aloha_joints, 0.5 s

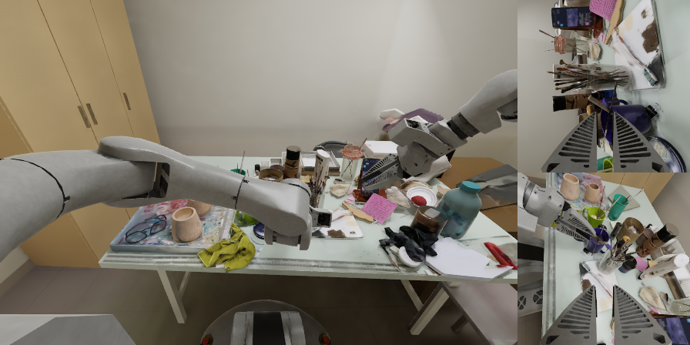R joints 65 -82 -157 -103 39 -13 52, 301 -310 243, 37 44 -82, 93 -25 29, 29. L joints 8 13 104 -112 -61 79 50, 335 -104 132, 84 -21 -50, -48 11 -87, 25. Base. Camera -237 25 593, 86 0 -50, 0 -100 -1
[0.135, 0.228, 1.814, -1.948, -1.066, 1.381, 0.876, 0.21, 1.140, -1.425, -2.743, -1.793, 0.687, -0.228, 0.903, 0.24, 0.000, 0.000, 0.000]

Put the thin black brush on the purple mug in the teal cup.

[0.092, 0.127, 1.895, -1.895, -1.140, 1.385, 0.935, 0.20, 1.140, -1.425, -2.743, -1.793, 0.687, -0.228, 0.903, 0.25, 0.000, 0.000, 0.000]
